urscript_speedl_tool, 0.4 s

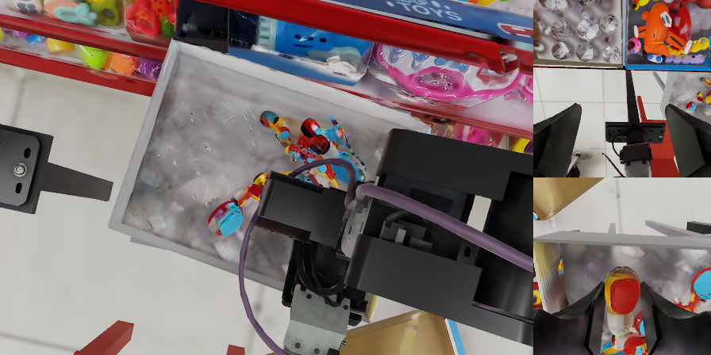R 95 854 -51, -17 88 -45, -96 -4 29, 35. L -286 409 351, 9 89 44, 98 -1 -19, 87. Camera 948, 4 100 7, 100 -4 0

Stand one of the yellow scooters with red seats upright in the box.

speedl(in_tool([0.001, -0.002, 0.000, 0.01, -0.01, -0.01]), a=5) # right
rq_move(255) # right
speedl(in_tool([0.000, 0.000, 0.000, 0.00, 0.00, 0.00]), a=5) # left
rq_move(0) # left
